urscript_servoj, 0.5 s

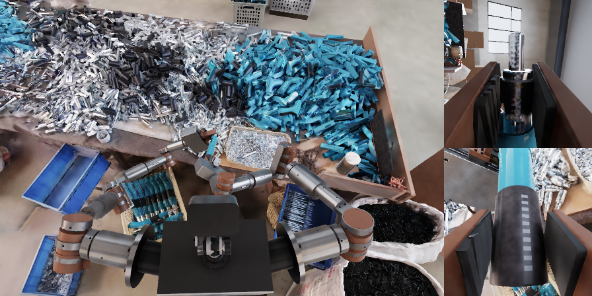R joints -27 104 22 -105 3 119 115, 375 28 214, 80 18 -58, -23 -79 -56, 32. L joints -121 -80 144 -58 9 -55 -141, 532 4 202, 7 -92 40, 10 40 91, 17. Camera -149 -18 1222, 51 -1 -86, -2 -100 0
servoj([-0.4695, 1.8108, 0.3922, -1.8315, 0.0533, 2.0828, 2.0021]) # right
rq_move(140) # right
servoj([-2.1042, -1.4032, 2.5048, -1.0189, 0.1646, -0.9534, -2.4637]) # left
rq_move(194) # left

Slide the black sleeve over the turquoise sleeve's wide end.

servoj([-0.4615, 1.7922, 0.3933, -1.8319, 0.0643, 2.0628, 1.9859]) # right
rq_move(255) # right
rq_move(255) # left
